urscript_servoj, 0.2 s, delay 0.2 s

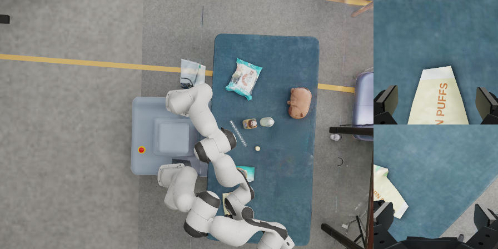R joints -24 5 -1 -110 0 115 -110, 531 -484 302, 0 0 -100, 66 -75 0, 85. L joints -58 42 -4 -86 -15 147 -3, 362 -454 128, 0 -38 -93, -100 2 0, 80. Camera -56 107 2014, 3 0 -100, 99 11 3
servoj([-0.4150, 0.0855, -0.0091, -1.9173, 0.0040, 2.0030, -1.9207]) # right
rq_move(1) # right
servoj([-1.0143, 0.7378, -0.0748, -1.4998, -0.2597, 2.5611, -0.0484]) # left
rq_move(14) # left

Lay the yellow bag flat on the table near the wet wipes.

servoj([-1.0111, 0.7339, -0.0769, -1.5051, -0.2628, 2.5525, -0.0482]) # left
